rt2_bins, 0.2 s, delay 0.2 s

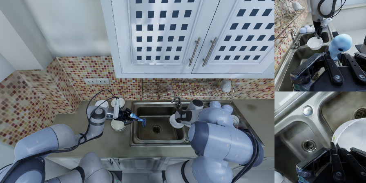R 414 -400 105, 8 -3 -100, 53 85 2, 6. L 354 34 313, 1 -95 -31, -99 2 -10, 25. Camera -103 11 1077, 69 1 -72, 0 -100 -2

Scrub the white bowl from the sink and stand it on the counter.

0 128 145 127 131 128 139 255 135 119 124 129 137 136 255
